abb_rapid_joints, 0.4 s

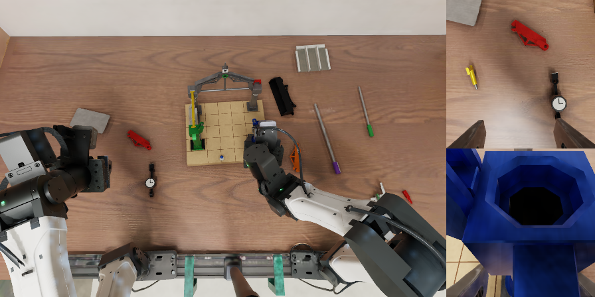R joints 43 93 31 25 32 22, 343 -73 74, 86 5 -52, 5 -100 -1, 50. L joints 21 57 58 -64 12 21, 225 314 201, 48 0 -88, 0 -100 0, 50. Camera 62 32 784, 33 -1 -94, 0 -100 0
T_ROB_R: MoveAbsJ [43.4,92.8,30.5,24.9,31.5,22.1], vmax, fine, tool0;
T_ROB_R: g_MoveTo 49.7;
T_ROB_L: MoveAbsJ [21.2,56.9,57.6,-64.0,11.7,21.0], vmax, fine, tool0;
T_ROB_L: g_MoveTo 50.1;

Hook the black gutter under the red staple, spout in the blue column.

T_ROB_R: MoveAbsJ [49.5,78.7,26.6,14.0,36.9,25.3], vmax, fine, tool0;
T_ROB_R: g_MoveTo 51.8;
